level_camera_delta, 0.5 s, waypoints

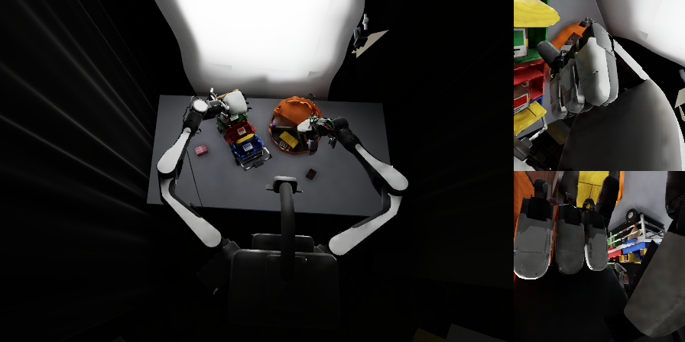R 247 1077 469, -24 80 -54, 34 -45 -82, 47, tips 30 112 76, 33 39 82, 25 75 10, 40 75 -2, 55 74 -17. L -87 1055 619, 20 94 -28, 87 -3 50, 47, tips 33 -111 72, 34 -38 74, 16 -73 11, 30 -72 -4, 44 -72 -18. Camera 1192, 1 95 31, 100 -2 0

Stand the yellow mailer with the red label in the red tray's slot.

R455516519495567472523t499507500i499494501r500500500 L576440444496518501506t500501500i500499500
